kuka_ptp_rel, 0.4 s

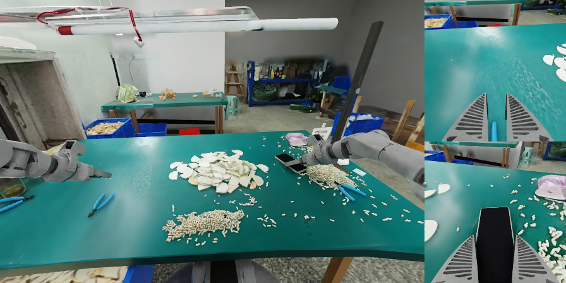R joints -31 -46 -45 -47 41 -32 31, 536 -400 17, 71 25 -66, 33 -95 0, 81. L joints 82 62 -16 -99 -58 64 -8, 361 498 87, 72 -6 -69, -8 -100 0, 39. Base. Camera -241 22 520, 90 1 -43, 0 -100 -3

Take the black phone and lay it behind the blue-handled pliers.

R: PTP_REL {A1 -0.18, A2 -0.89, A3 0.00, A4 -1.82, A5 0.01, A6 -1.31, A7 -0.32}
R: GRIP(60.5)
L: GRIP(40.4)
